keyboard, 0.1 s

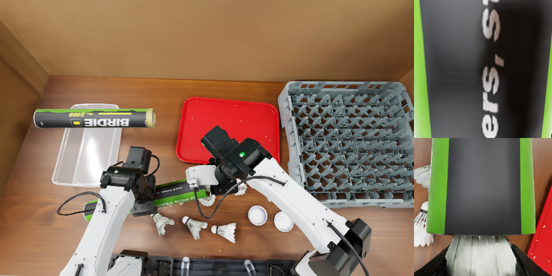R 30 699 163, -27 96 -5, -16 0 99, 41. L -172 768 130, 4 100 -1, -16 1 99, 67. Camera 891, 1 91 41, 100 -1 0

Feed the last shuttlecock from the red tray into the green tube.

R> x4 L> x41
